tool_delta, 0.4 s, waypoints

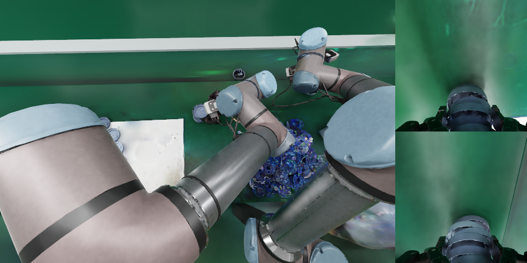R 546 672 431, 55 83 -2, 3 1 100, 63. L 40 671 285, -55 83 5, -9 0 -100, 63. Camera 723, 1 96 29, 100 -1 0

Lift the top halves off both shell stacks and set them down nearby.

R491500488500500500498 L494499488500501500497
